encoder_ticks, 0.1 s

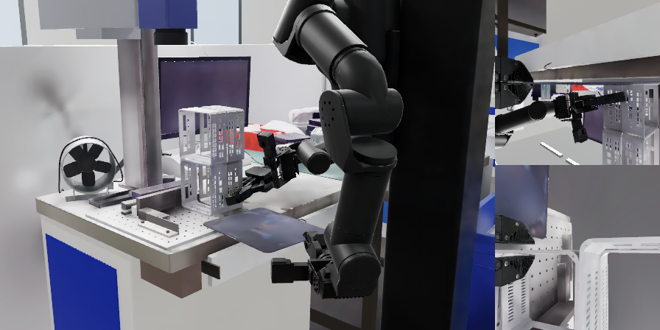R joints -15 -24 58 -85 -15 -9 34, 296 159 39, 4 97 -24, 100 -4 1, 16. L joints 57 27 -13 -82 78 4 -73, 17 160 0, 77 -64 0, 0 0 100, 2. Camera -657 1115 456, 66 -72 -23, -74 -67 0
1881,1771,2712,1082,1879,1948,2432,16,2691,2351,1901,1120,2938,2091,1213,2

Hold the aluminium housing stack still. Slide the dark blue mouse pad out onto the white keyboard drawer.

1893,1720,2699,1057,1863,1930,2450,24,2697,2345,1885,1102,2912,2083,1229,0
